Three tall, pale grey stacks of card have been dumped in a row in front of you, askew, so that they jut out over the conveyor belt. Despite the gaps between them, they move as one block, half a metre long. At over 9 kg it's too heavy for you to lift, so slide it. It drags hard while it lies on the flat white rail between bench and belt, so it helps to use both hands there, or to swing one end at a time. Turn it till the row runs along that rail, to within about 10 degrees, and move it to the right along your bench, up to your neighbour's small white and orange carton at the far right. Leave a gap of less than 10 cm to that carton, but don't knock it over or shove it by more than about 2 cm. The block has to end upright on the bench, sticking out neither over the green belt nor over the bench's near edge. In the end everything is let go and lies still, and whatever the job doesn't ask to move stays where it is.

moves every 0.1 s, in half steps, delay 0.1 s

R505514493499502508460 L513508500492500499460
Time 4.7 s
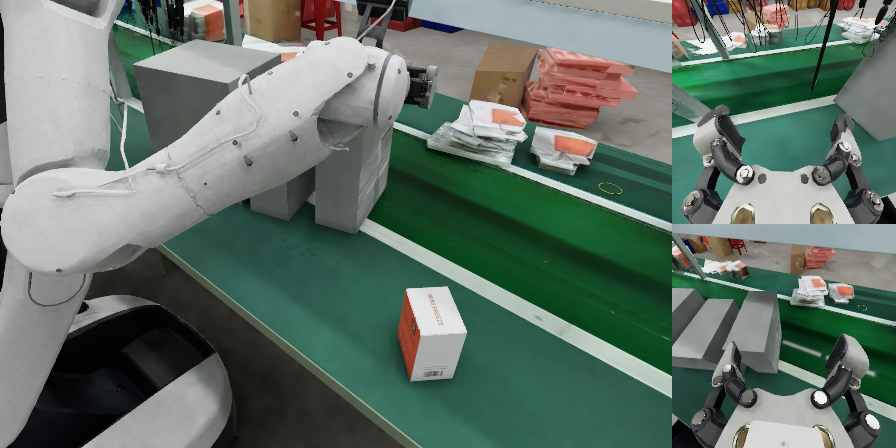C537 R527559427529526592595501470121e440572344 L359587535578526557559499419120e286544428

R508530488497502515460 L523516500485500497460
R516550485495504522460 L540522499478502497460
R520560484494504528460 L547530498472500497460
R521566488494504531460 L553528499471502495460
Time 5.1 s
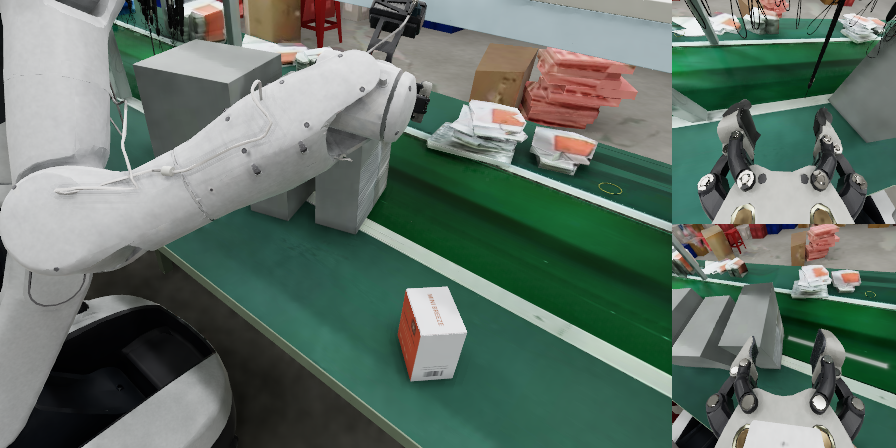C537 R529566424527531591594512468070e441570342 L364591535578532553559487421071e285546432

R523566494492506532460 L553528499471502495460
R525566503494506531460 L553530499471502495460
R526562510495504529467 L552530497471500495466
R526558520494504531484e547482501 L550530499471500495482
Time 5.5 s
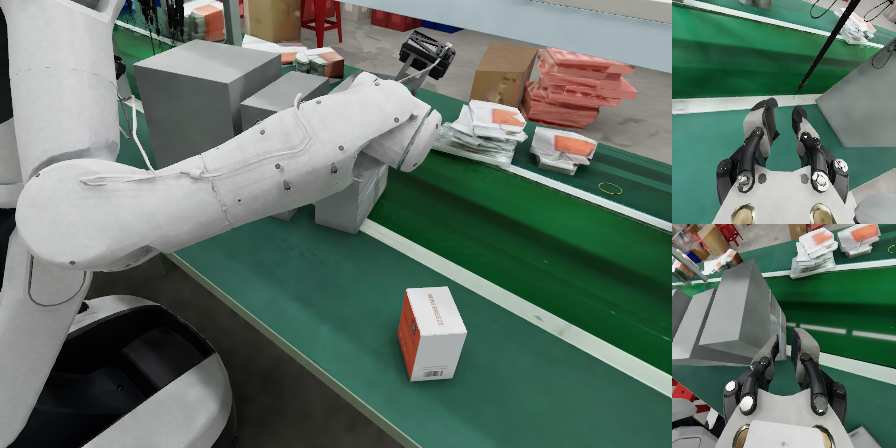C537 R534579424523541588587531463008e447568341 L374598535579541545559468426010e285553439

R527554527494504531500e553482506 L553528499471502495500
R525550534495504529500 L553530499471502495500
R524548540495504529500 L553528499471502495500
R523542548492504529500 L551528500471500495500
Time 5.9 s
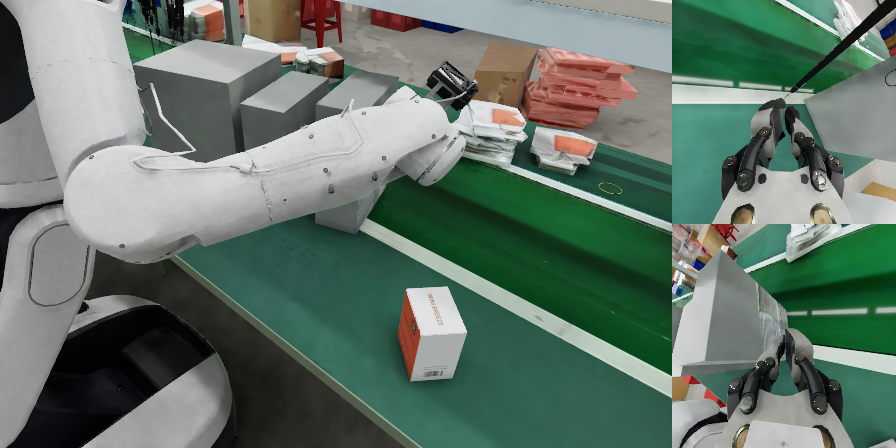C537 R539590429516548586577548458000e457565344 L384604534581547535557450435000e288560448

R524536553492504529500 L551528500471500495500
R522530557495504529500 L553528499471500495500
R522528557495504529500 L554526500471502495500
R519524559495504529500 L554526500471502495500
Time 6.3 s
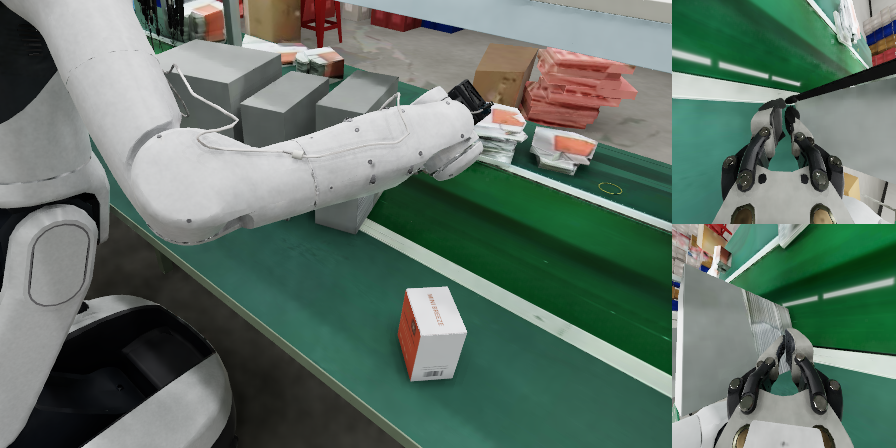C537 R543600441507556583561564452000e469564353 L395611533583552523555434450000e294568457

R519518562497504528500 L552526502469500496500
R517514566497504528500 L553524499469500496500
R516512569495504529500 L556522499471500495500
R512510570495504529500 L556522499471500495500
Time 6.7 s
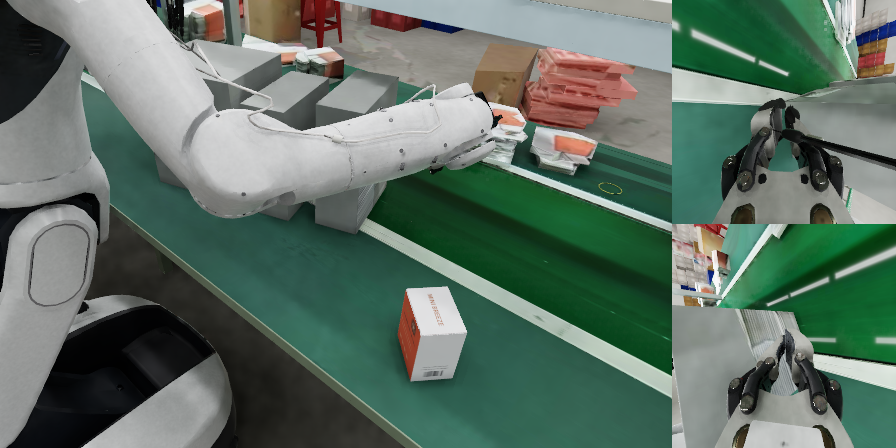C537 R546604451498559581546572448000e478563363 L404615533584554513554424464000e301573464

R510506571497506528500 L556522499471500495500
R506500546500504516500 L536512500482500497500
R504498540498502514500e524482537 L532510498485500497500
R503504539497502518500e526478543 L533512497480500498500
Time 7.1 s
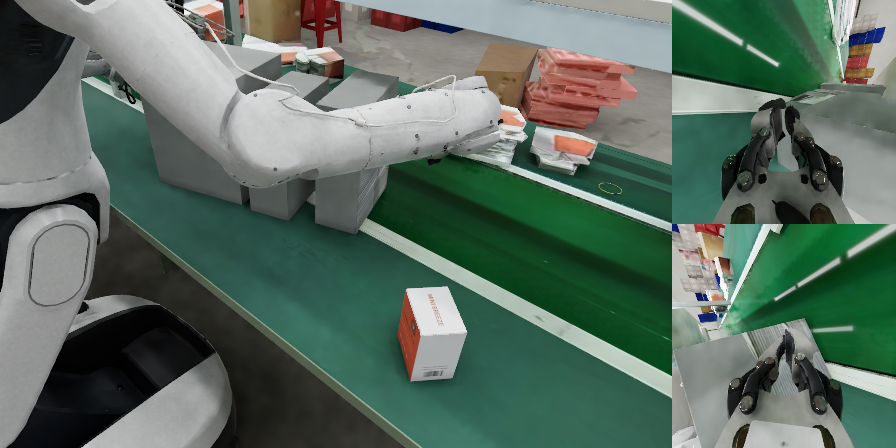C537 R547606463490560579531578445000e484562378 L413619532585553503552417479000e310578470

R502502542497502518500 L536512497480500498500
R501498527499502511500 L521506501490500497500
R500498523499502508500 L517504499492500499500
R499500521499502508500 L518504496489500499500
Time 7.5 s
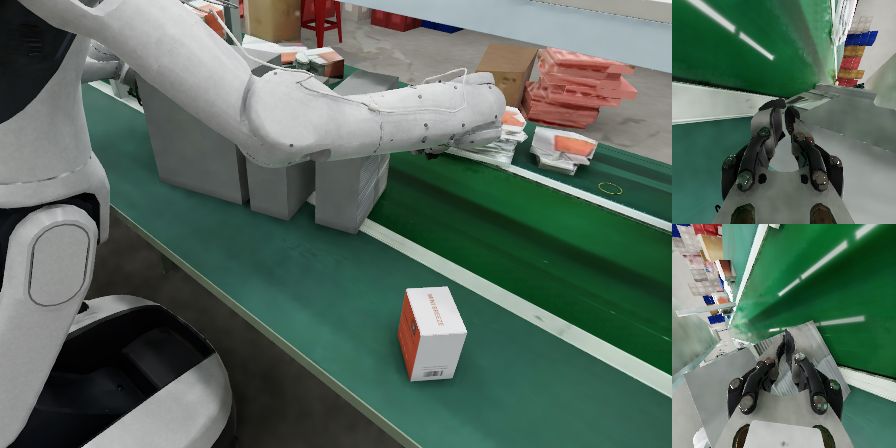C537 R548606468486560578523579443000e487559384 L418621532585552498551415486000e314579473

R496500524499500508500 L520502497490500497500
R498498520499500508500 L516504498493500498500
R498498517498502507500e512484511 L514504499494500499500
R500498516499502506500e511484507 L512504498493500501500
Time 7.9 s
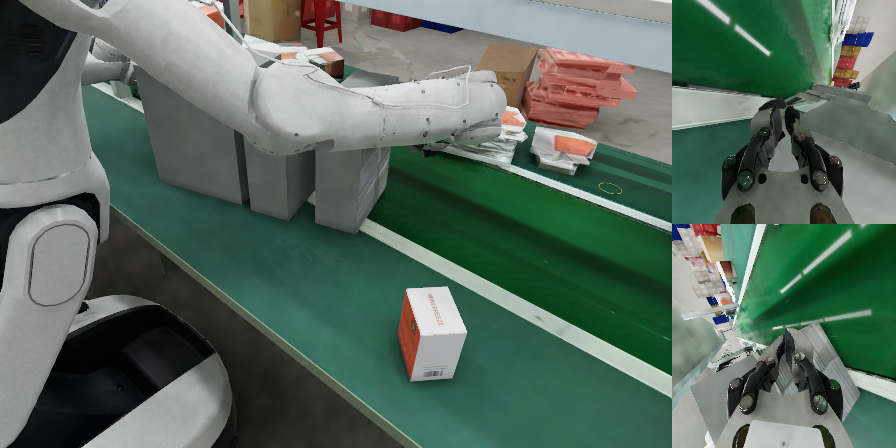C537 R547607472483560578518580443000e488557389 L421622532586551496550414491000e317580474

R500502510498500504500 L512502498492500499500
R503500510498500504500 L512502498493500498500
R499498511 L509502498
R498498507 L506502498
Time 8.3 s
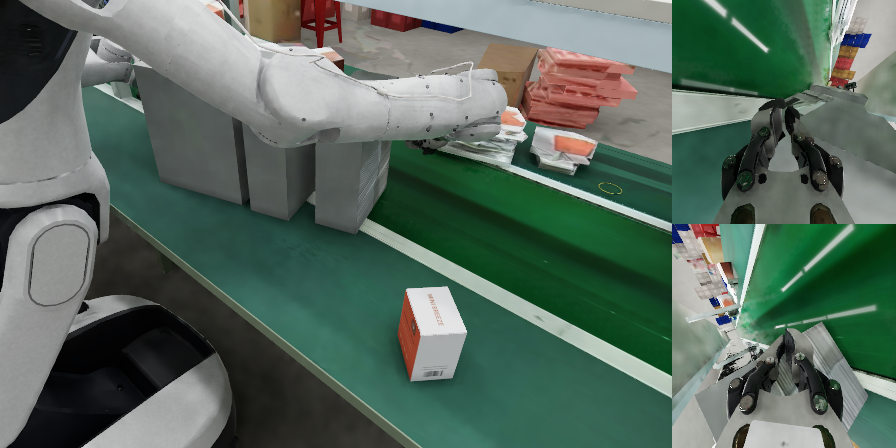C537 R547607474482560578515580442000e490555391 L423622532586550494550413495000e319580475

hold
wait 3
R496500521501502502500 L522500498
R492500542 L543500496
R485500552 L555498492
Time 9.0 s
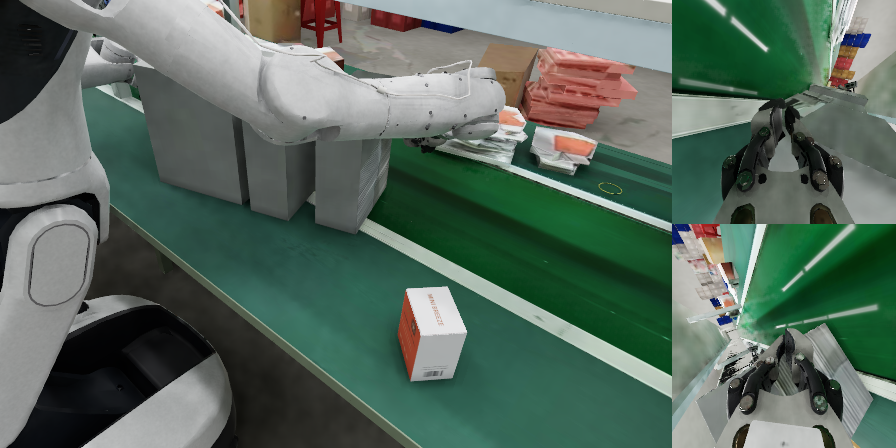C537 R546607477482560578514580442000e490555392 L426622531586550493550413496000e321581476

R481498551 L554500488
R479500537500502500500 L543500481
R476498527 L531500478
R475502510 L517500479
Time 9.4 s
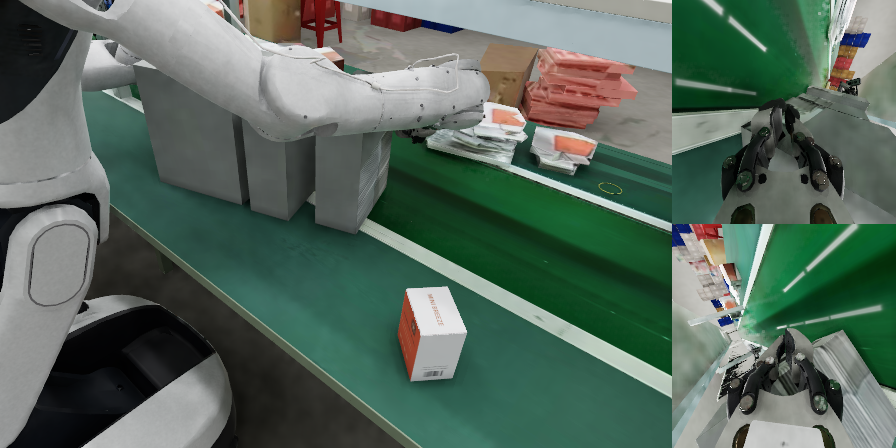C537 R543607486482560578513580441000e489556396 L435623528586550493550413496000e326582476

R477502500 L507498479
R484504490500498500500 L499500483
R482504484500494500500 L496502485500502500500
R477504477498492501500 L494500487
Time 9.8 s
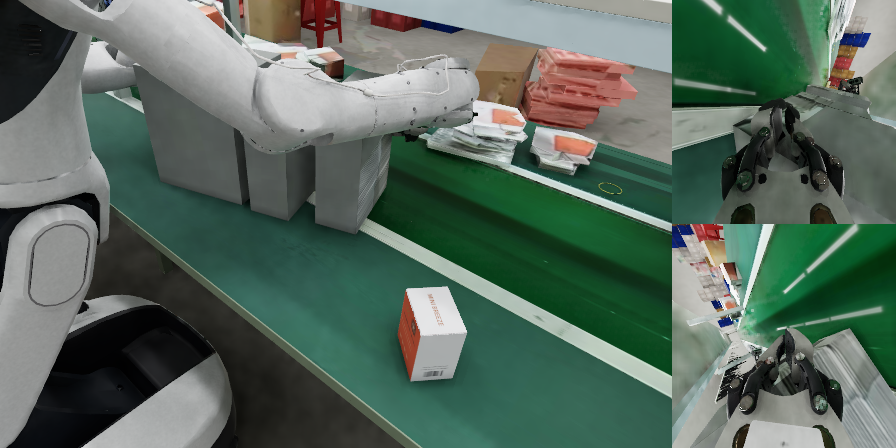C537 R540606487483560579514580442000e487559392 L437622525587550493549413495000e327582474

R473506473498492504500 L494502482498504501500
R471508470498490504500e502498468 L494502479
R468508469498488504500e503496465 L494502477498506501500
R468510469497488502500 L494502477498508501500
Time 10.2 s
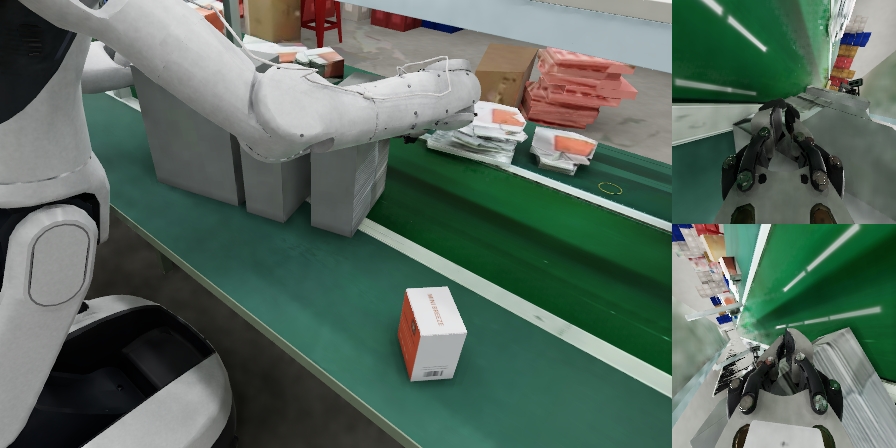C537 R538605483482559578516581443000e487559388 L436622524586550493550413495000e326582473

R468512469497488505500 L494504477497508500500
R467512468497488505500 L495504478497508500500
R468512466497488505500 L495506478498506501500
R468512466498488504500 L495506478498506501500
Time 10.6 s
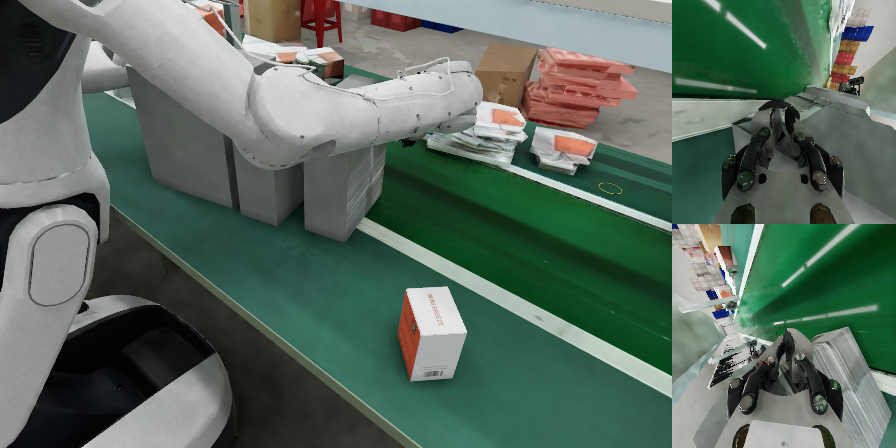C537 R536605477478559577520580444000e487559382 L435622522586550491549413493000e325582473

R467512465497488505500 L494504477498506501500
R467512465497490505500e502492468 L494504477497508502500
R467512465497488505500e502488468 L494506477496508501500
R468514466497488502500 L495506478497508500500
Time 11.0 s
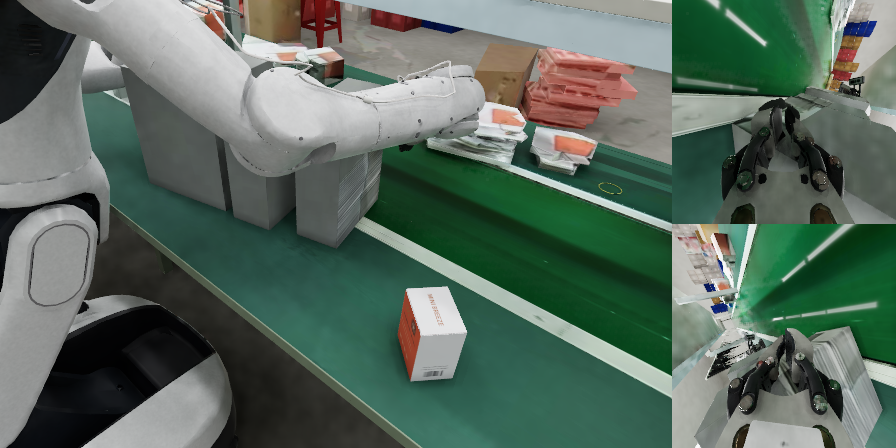C537 R533605472474559576522581445000e487558378 L435622520586550488549413492000e324582473

R471512467495488504500 L495506478498506501500
R469514464495488504500 L494506477497506502500
R469512464495488504500 L494506477497508502500
R469514464495490504500 L493506478497508502500
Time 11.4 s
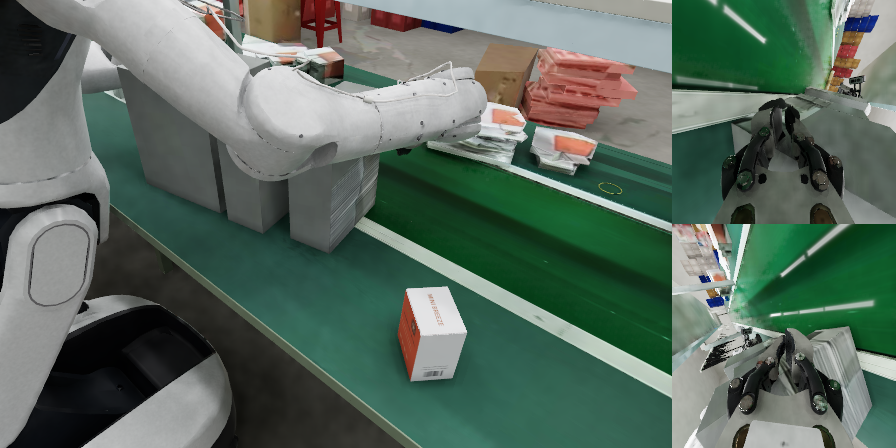C537 R531605468471559575525580446000e487557374 L435622519586550487549413490000e324582473

R469514464497490505500 L493506478498508501500
R469512464497488505500e503482472 L493506478498506501500
R469512464495488504500e506478472 L493506478497506502500
R470514465494488502500 L494508477497508502500
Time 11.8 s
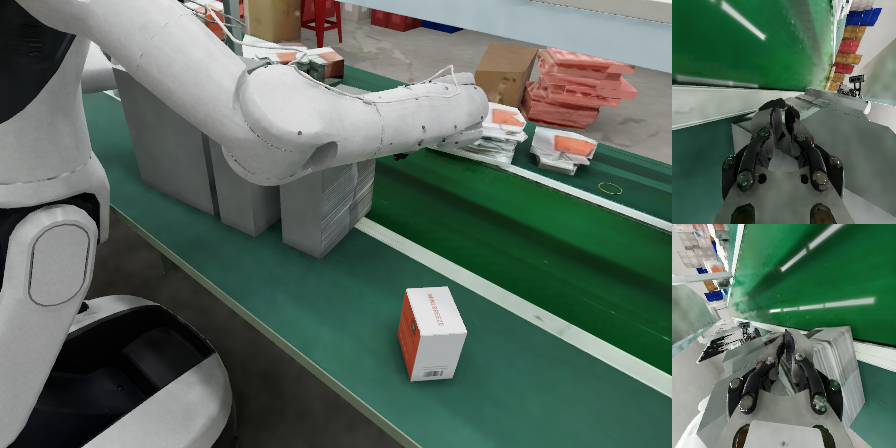C537 R527605462467559574527581447000e487555369 L434621517585549484548413489000e323582473

R471514467495490504500 L493508478498508501500
R470514462495488504500 L493508478498508501500
R468514459495488504500 L493508478497506502500
R469514461495488504500 L491508476497506502500
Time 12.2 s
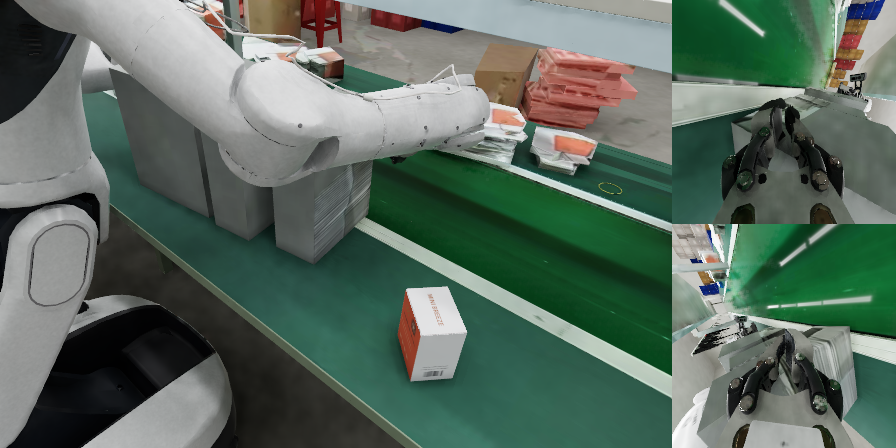C537 R526605459465559573529581449000e487552366 L434621515585549482547413487000e323582474

R469514461494488505500e503478475 L491508476497506502500
R469514461494488505500e504474476 L491510476497508502500
R469516461494488502500 L491510476497508502500
R470514462494490502500 L491510476497508502500
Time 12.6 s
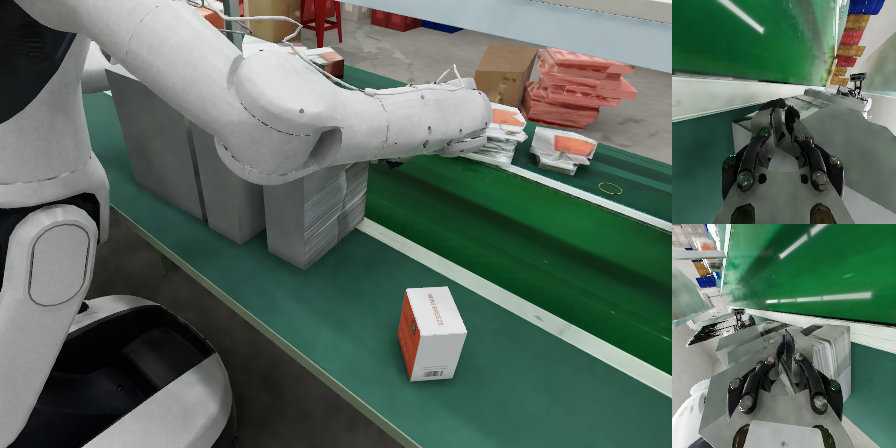C537 R523605454461559571532581450000e488549362 L434621513585549480547413486000e322581473

R470516462495490504500 L491508476497508502500
R470516462495490504500 L491508476498508504500
R468516459494490505500 L491510476498506504500
R468516456492490503500 L491508476497506502500
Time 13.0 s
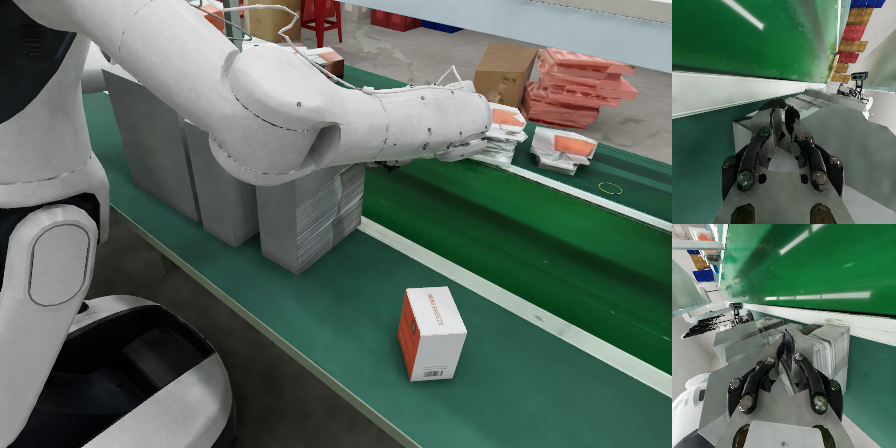C537 R520605449459559570534581452000e487547359 L433621512584549478547413485000e322581474

R469516458492490503500e502472480 L491508476497508502500
R469516458494490505500e504470479 L491510476497508502500
R470516460492492503500 L491508476497508502500
R473514463494496502500 L491508476497508502500
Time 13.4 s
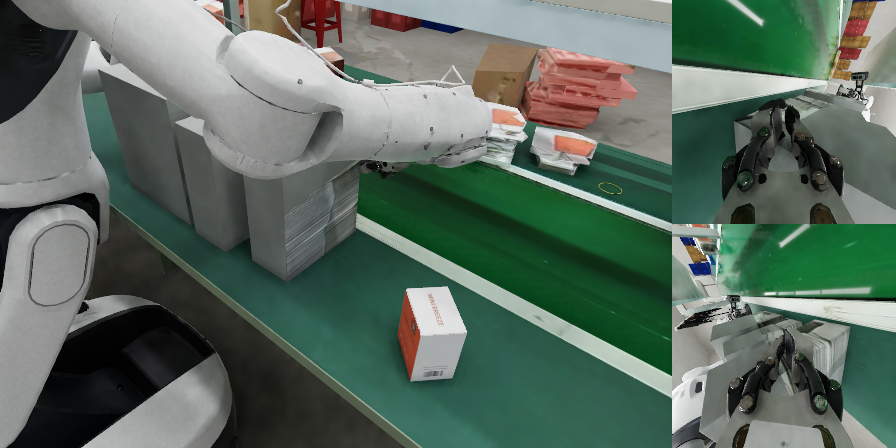C537 R517605444456559568535581453000e487542354 L433621509583549475547413484000e322581474

R475514461494496502500 L491508476498508501500
R477516467492496503500 L493508478498506501500
R479516471494496505500 L492508481497504502500
R480514472495496504500 L492508481497506502500
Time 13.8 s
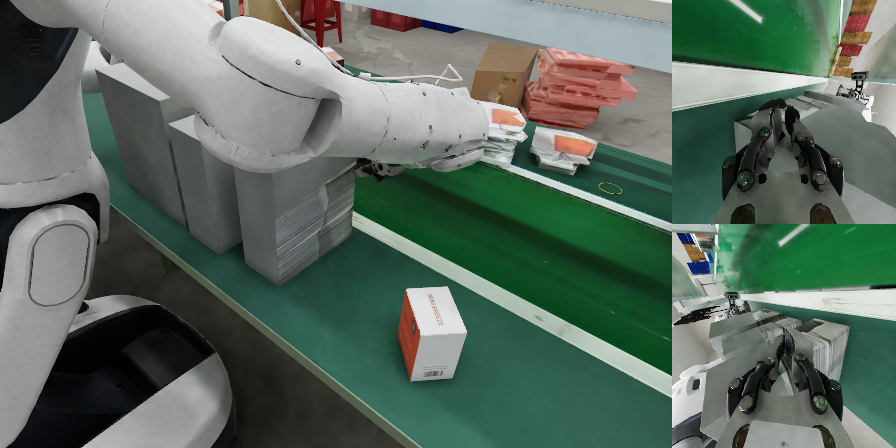C537 R515605441456559568535581453000e487539351 L433621508583549474546413483000e321581474

R479514471494496502500 L493508478497506502500
R480514472494496502500 L493508478497506502500
R482516471492496503500 L493508478497506502500
R482516471492496503500 L493508478497506502500
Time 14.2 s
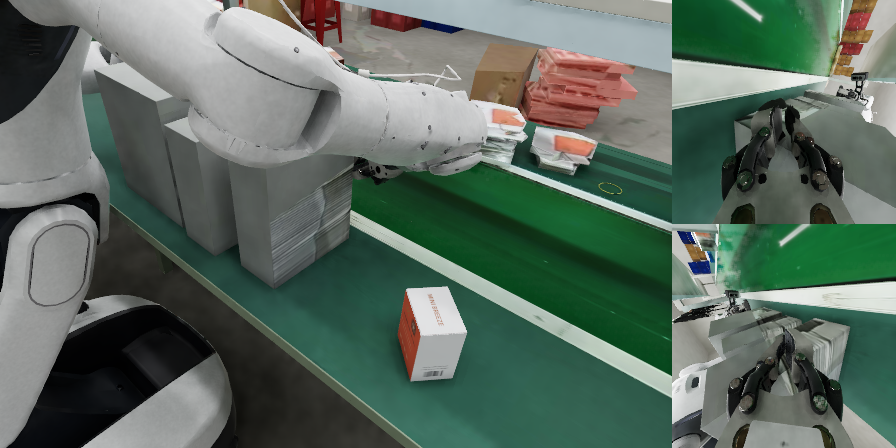C537 R514605438456558568535581453000e487537349 L433621507583549473546413482000e321581474

R482514474494496502500 L491508479497506502500
R484514477494496502500 L492508481497506502500
R485516481494496502500 L494508482497504502500
R486516483494496502500 L492506483
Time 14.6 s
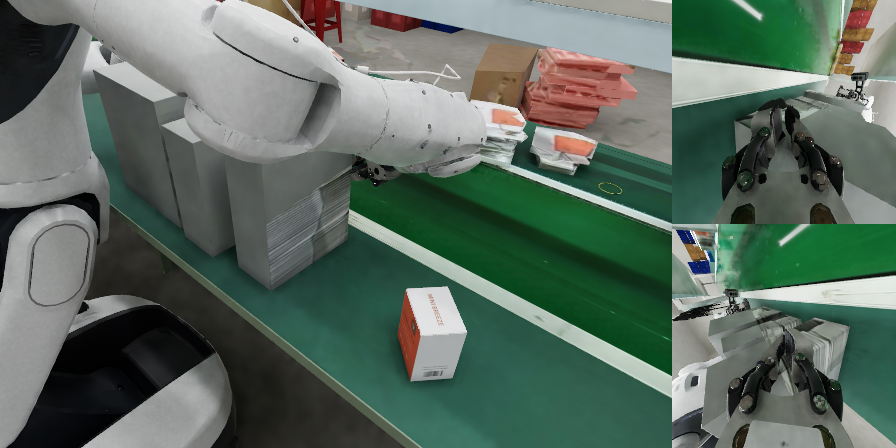C537 R513605437456559568535581453000e486535349 L433621507583549472546413482000e321581474

R486516483492496503500 L492506483
R486514483492496503500 L494508482
R486514483494496502500 L494506482
R486514483494496502500 L494506482
R486514483494496502500 L494506482
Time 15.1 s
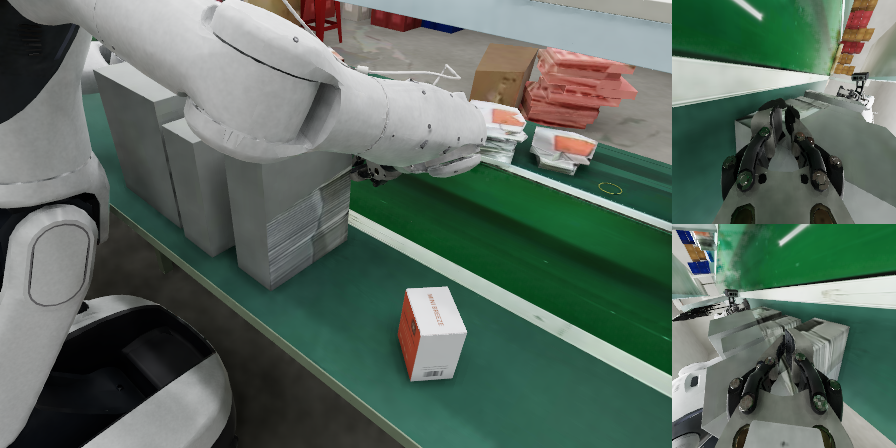C537 R513605437456559568535581453000e486535349 L433621507582549473546413482000e321581474

R488514484494496502500 L495506484
R488514484495496504500 L495506484
R488514484495496504500 L495506484
R488514484494496502500 L493506485
R488514484494496502500 L495506484
R488514484494496502500 L495506484
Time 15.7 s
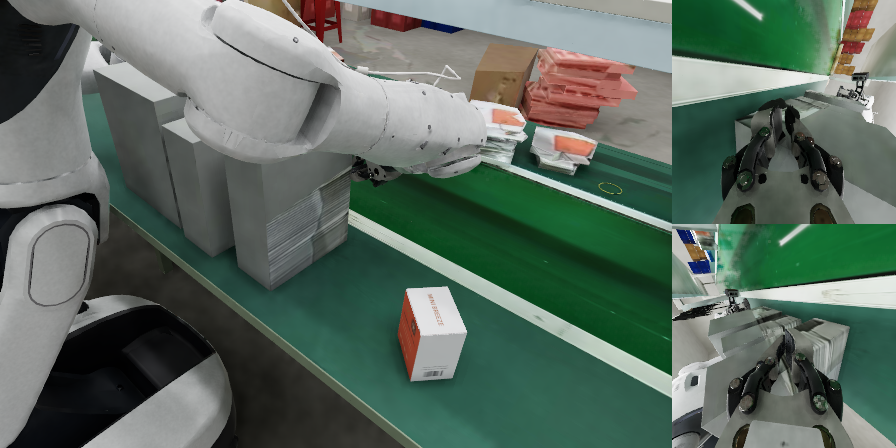C537 R513605437456558568535581453000e486535349 L433621507582550473546413482000e321581474

R509508475495496497500 L491506495
R529502466494496489500 L488504504
R548490454494496482500 L483504511
R555476446495498478500 L480504516
R553464461503500478500 L478504517
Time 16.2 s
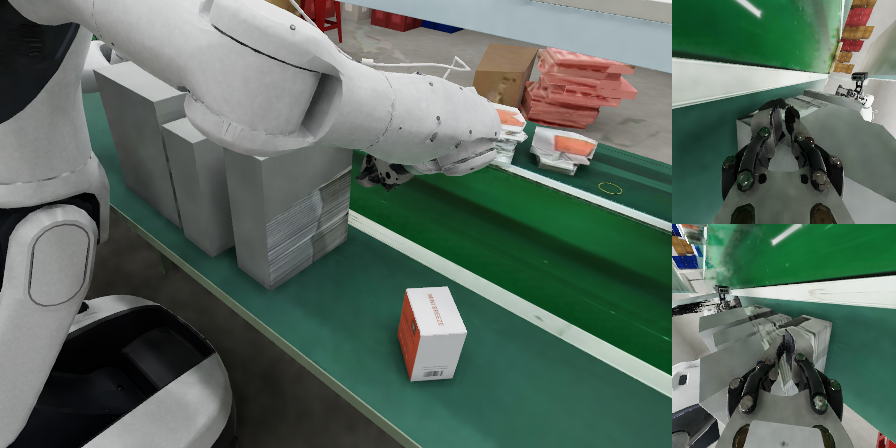C537 R519604431459564565543577452000e487531348 L431621508582549471546413483000e321581475

R536458459503500478500 L478502517504504499500
R520450454504500476500 L478498520508504494500
R509450450501498479500 L477500519508504494500
R491454451498498481500 L474502513509506493500
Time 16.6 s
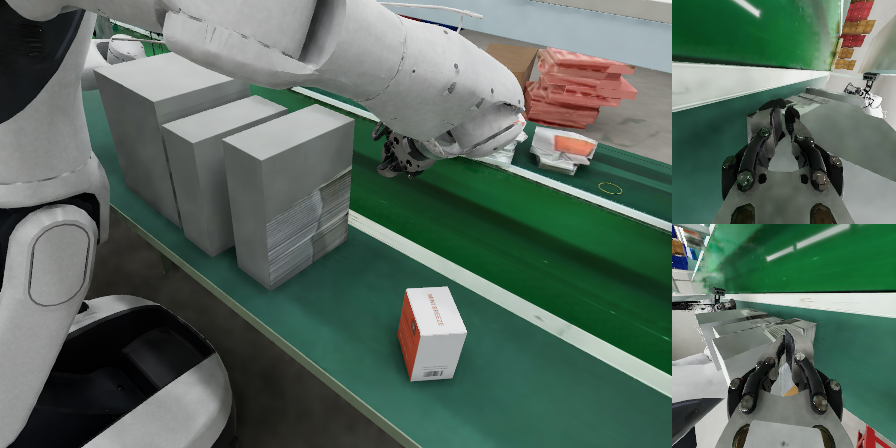C537 R526594424470566569556570456000e486514344 L428621511582548470543412479000e319580477

R481448457502500480500 L473500511513508487500
R476446457503498482500 L473500511514508486500
R471444467503498482500 L471502508514508489500
R467440478507496479500 L469502506516510488500
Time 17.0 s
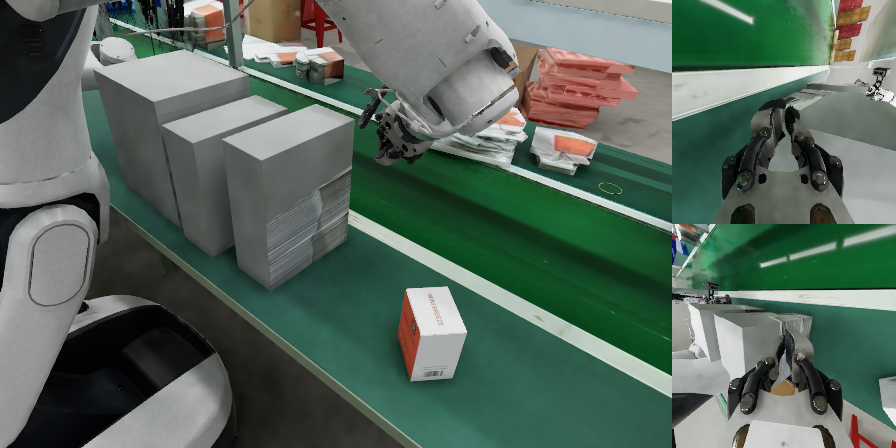C537 R522582415480568571566562459000e479491343 L423620513585542469532411467000e315579477

R465440482508494481500 L471502505514510489500
R461444495507492479500 L470502504513508487500
R455444510507488477500e437474466 L470500501516508485500
R457448516507488479500e440488463 L470504501514508489500
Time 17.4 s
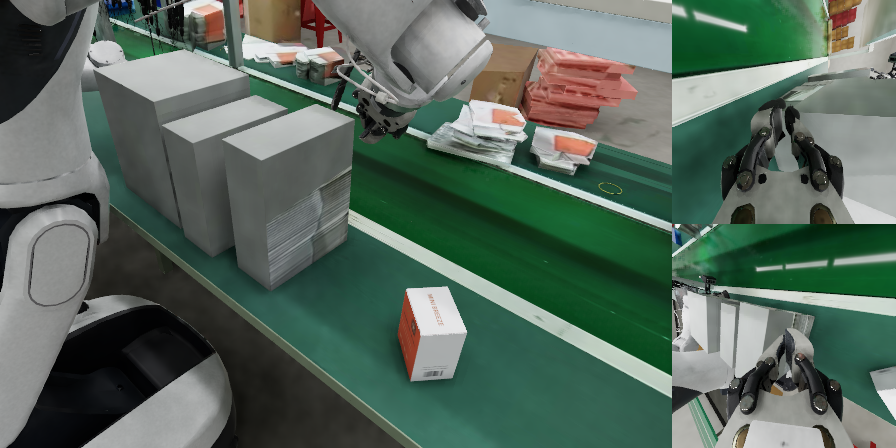C537 R515572413485568572576554465000e470480341 L418620513587537467521412456000e313578477

R457454529506486482500 L472502500514508489540
R450464537503482482500 L473500498514510486540
R447468539502480483500 L473502496513508487540
R447472542500480484500 L473502496513508487540
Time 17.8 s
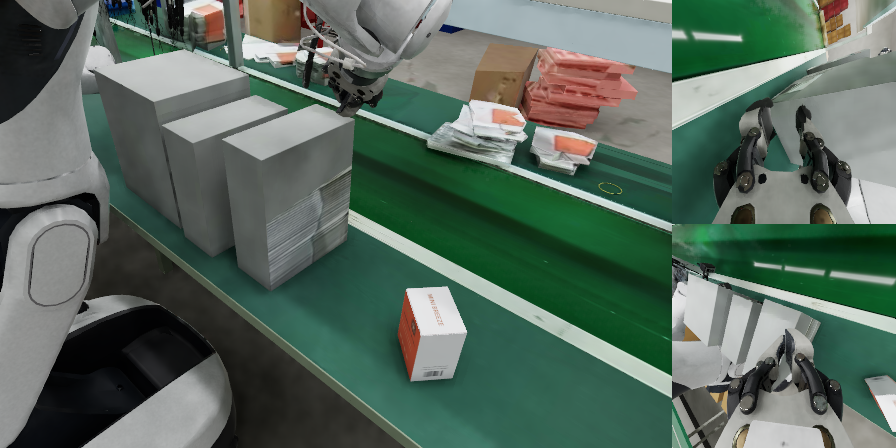C537 R506565419485568572586545475000e461478336 L413619512588532465508416446035e310577477

R445478546499480486500e482504487 L472500494514508486540
R444480545497480487500e488508489 L472500494516508488540
R444482545497480487500 L473502491516508488540
R442486546496478488500 L474502490514510486535
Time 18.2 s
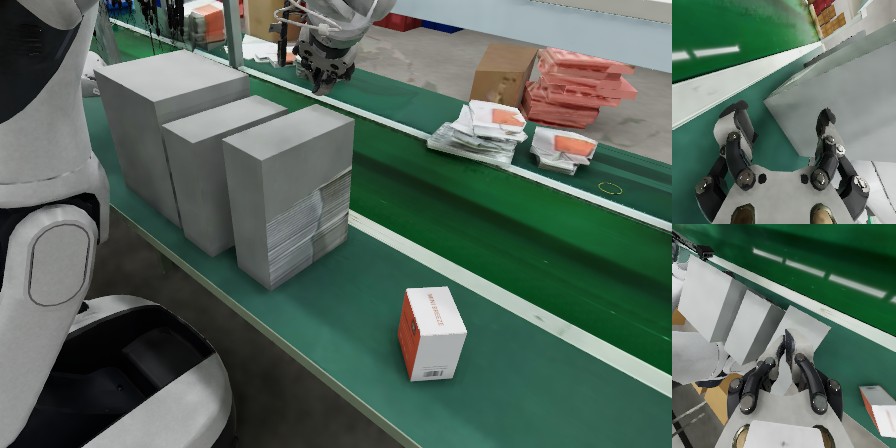C537 R495561427483571569592536487000e458478335 L409619511589526462496422437092e307576477

R442488543494478489500 L476502489513508487521e482490506
R441490544494478489500 L477500490514508489508e456470538
R438494544494478489500 L476502483516510488500
R438494544494478492500 L473506478514512489500
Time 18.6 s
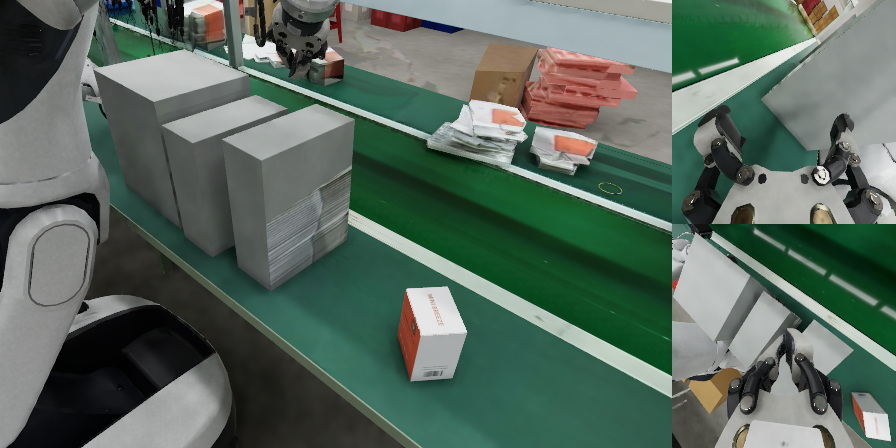C537 R484559436479575563596528499000e460478336 L406618509589520460485430430120e302572482

R437494543494478492500 L468508472516516488500e454394644
R438496544494478489500 L460508468517516486500e476410614
R438496541493478491500 L459506471519516485500e490436577
R437496543494478492500 L465506472517516486500e496462544
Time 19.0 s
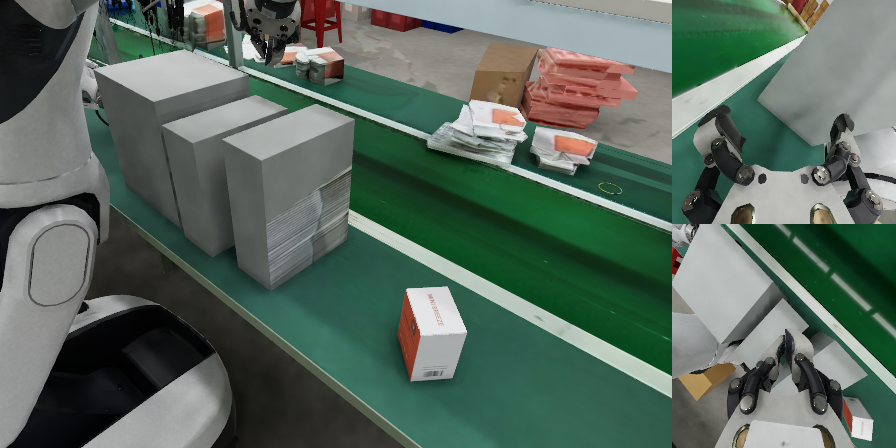C537 R473558445477579556597521511000e467479339 L402618505588516456473440425120e294558501

R435498544494478492500 L476502476516512488500
R436498541494478492500 L484500480514510486500
R436500541494478492500 L487498480513508487500
R436502541493478491500 L491498479514508486500e503494510
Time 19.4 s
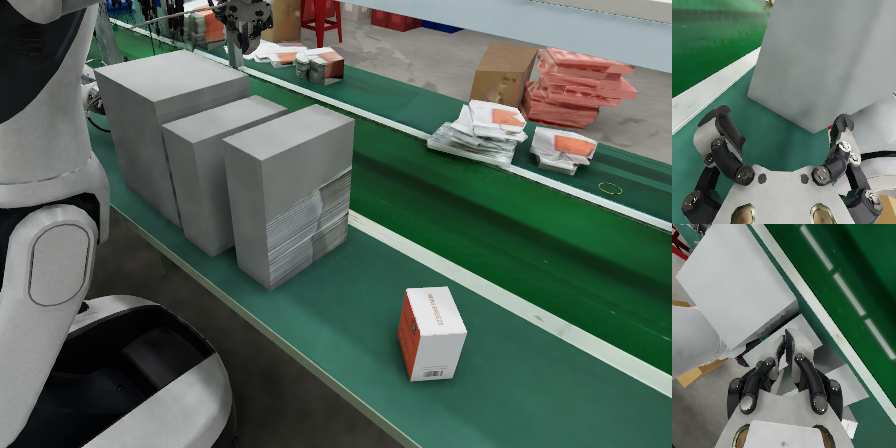C537 R461557453475583549596515524000e476480348 L397618500585513450461453421120e294555505

R436504538491478492500 L493498478513508484500e505490516
R439504539491478492500 L491500476513510487500
R440502540493478491500e503450597 L493500478516510488500
R441502539493480491500e498458594 L494498479514510486500
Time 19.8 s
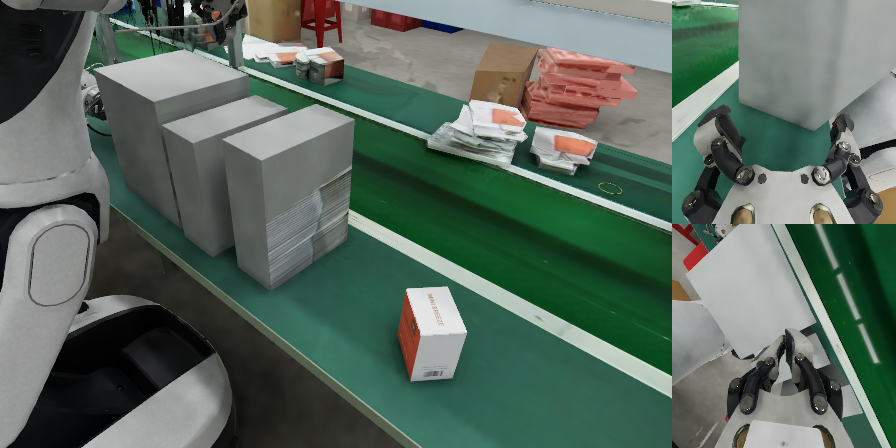C537 R449557461473587541592511537000e479470364 L396618495583510445451466420120e295554506

R440504540493480491500 L499498476513510484500e510496515
R440504543493480491500 L503500475514510486500e512496516
R440504540493480491500 L499500476516510488500
R440504540495480491500 L504498479514508486500
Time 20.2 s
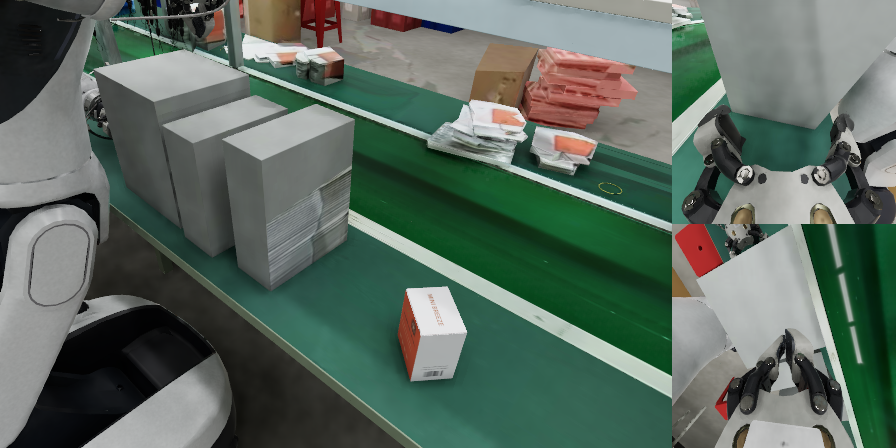C537 R438557470474591533587507548000e476462383 L396618490580507440443480421120e296554508

R438504541495480491500 L507498477513510484500
R440504540494480492500 L510498477513510484500
R438504541494480492500 L512500483511508488500
R436506541494482492500 L513500482508506491500
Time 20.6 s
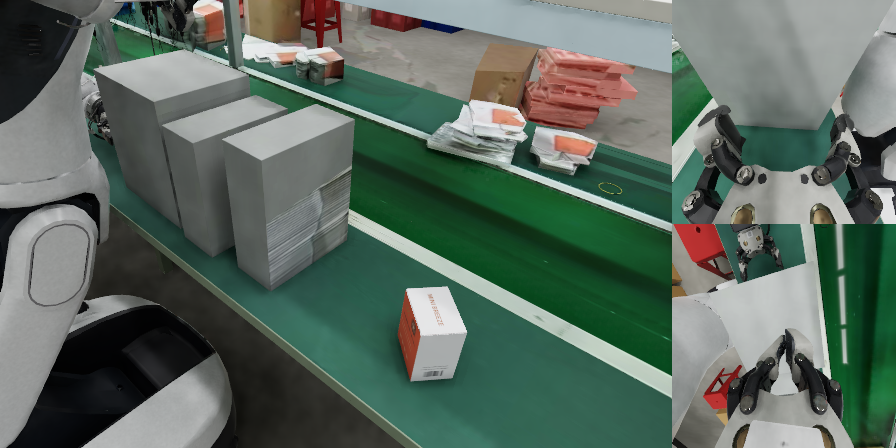C537 R426557478476593527580504559000e470458400 L397618486576506436436494423120e298556508

R439506539494482492500e469504576 L513498484507504492500
R437508537494484492500e469510573 L512498486e508500507
R434510539495484494500 L513498487
R435510537495484494500 L512500486
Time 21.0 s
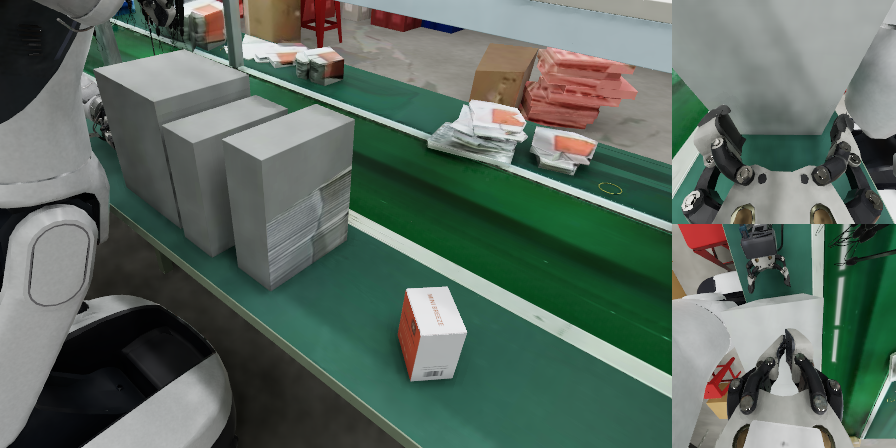C537 R414558486479596520573502568000e463458414 L400618483575505434434500425120e300557508

R438518534498488494500 L510500490
R436526535499490496500 L510498490
R438528531498490497500 L508498491
R453544522496492498500 L507498492
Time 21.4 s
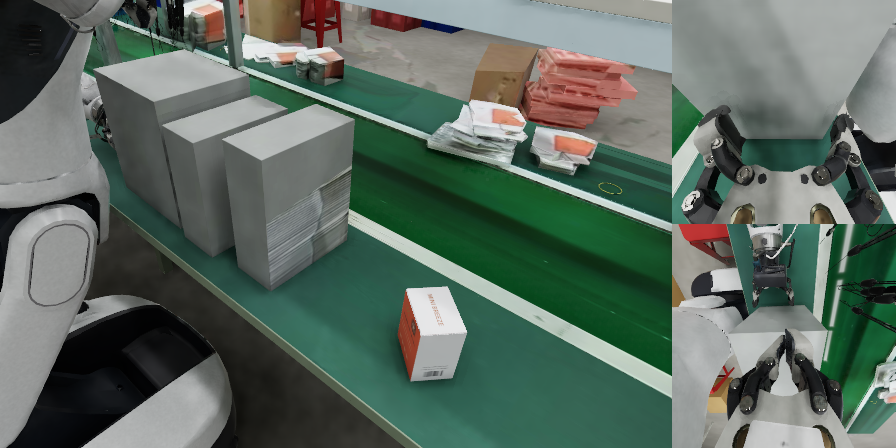C537 R401562494482597517567500574000e453461428 L402618481575505434434500425120e301558508

R467560511 L505500493
R475566504 L503500495
R484540502e508530529 L502500496
R495534497e520530522
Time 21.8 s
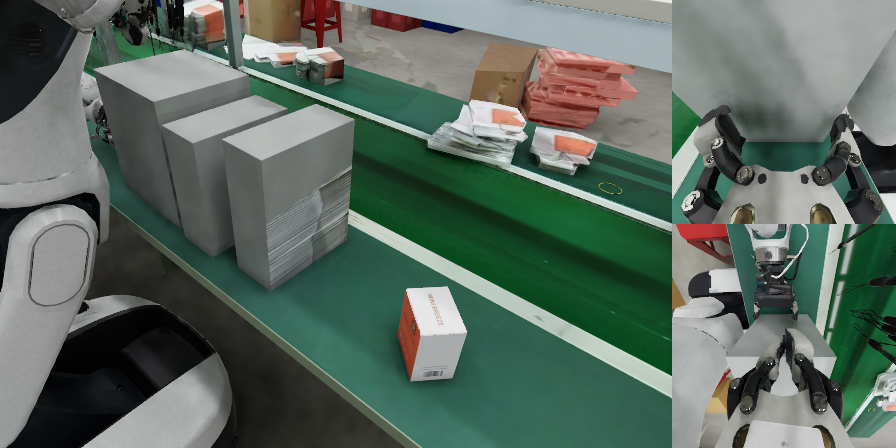C537 R397572496482597516566500575000e449466435 L402618480575505434434500425120e301558508

R497532492
R498534491
R501528492
R499524493e516520510
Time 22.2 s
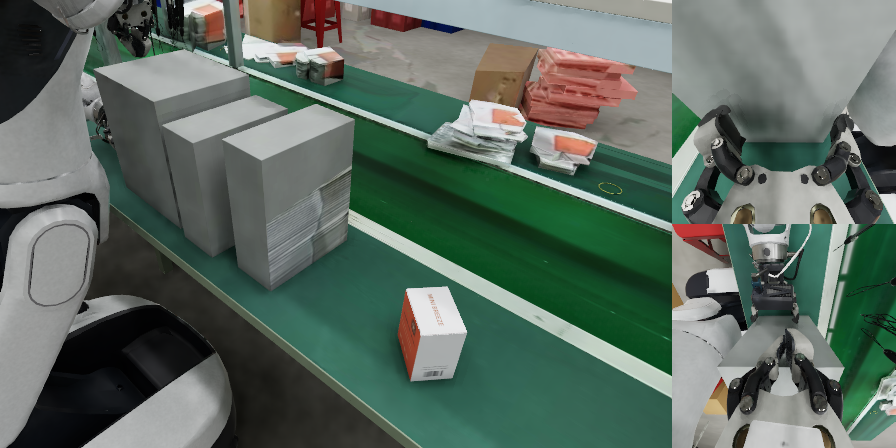C537 R397577496482597516566500575000e452470438 L402618480575505434434500425120e301558508

R499520493e519522511
R497516492
R498514494501500502500
R498514497
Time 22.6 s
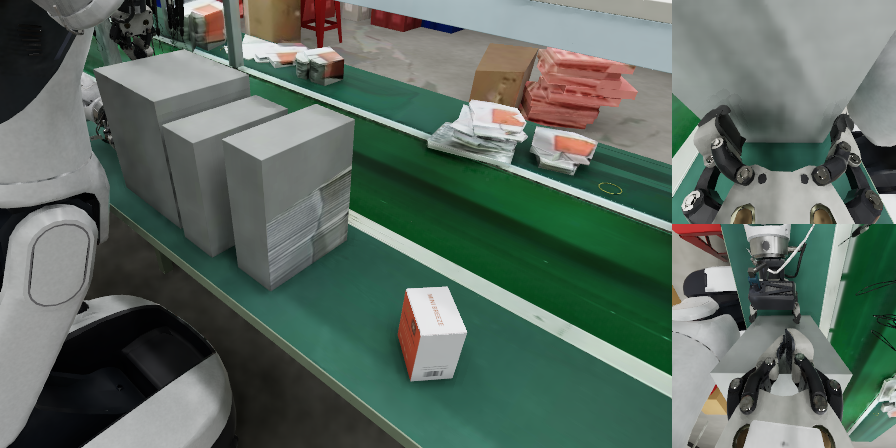C537 R398581495482597516566500575000e454473440 L402618480575505434434500425120e301558508

R499516496e515518509
R499512496e516520508
R495506494
R495502497
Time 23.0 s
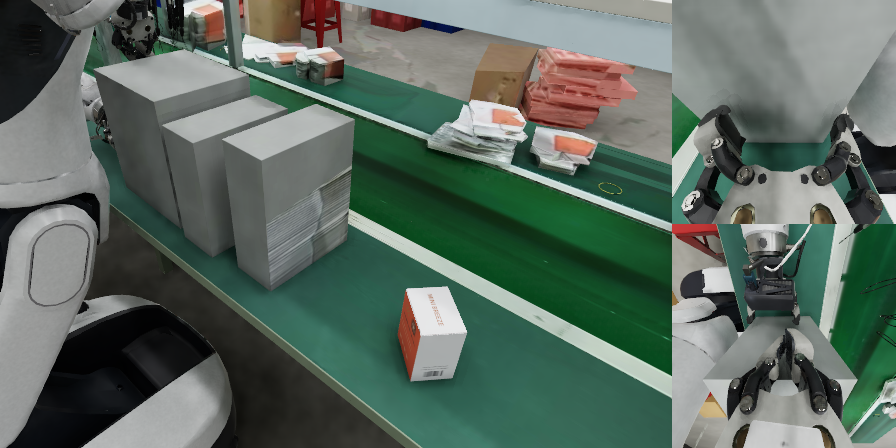C537 R398583494482597517566500575000e456475441 L402618480575505434434500425120e301558508

hold
hold
R504502492
R511506488
R514508486 L505500496
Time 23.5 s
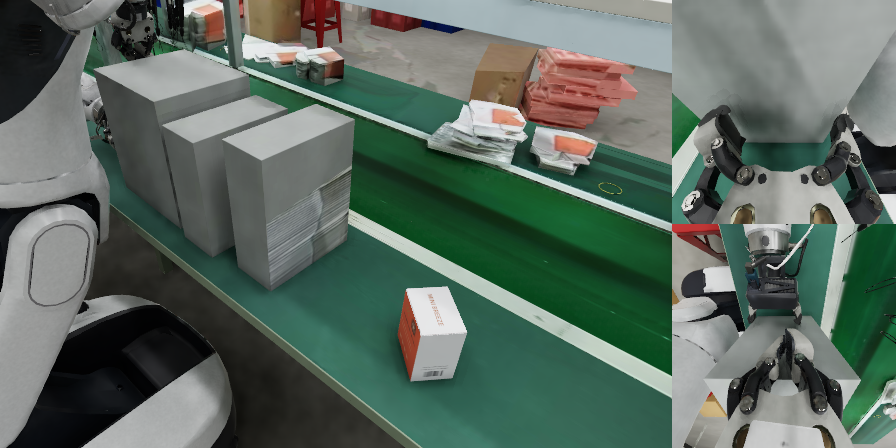C537 R399584493482597516566500575000e457475441 L402618480575505434434500425120e301558508

R516510488 L508500494
R518508484 L511498491
R521510481e521506494 L513498490
R525510477495502497500e522506493 L513498487
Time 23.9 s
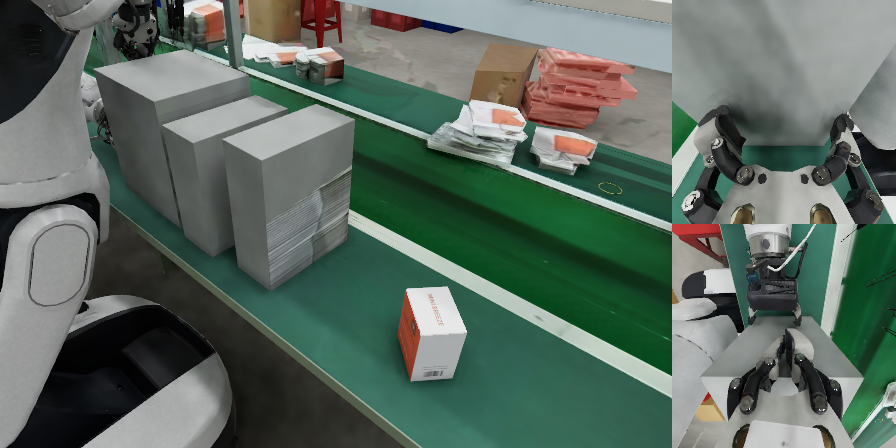C537 R399584493480596518566499575000e459475439 L404618479575505434434500425120e301559508

R530510474493502495500 L516498485
R535510470493502495500 L521498481
R536512469495502494500 L521498478
R536512469495500494500 L521498478
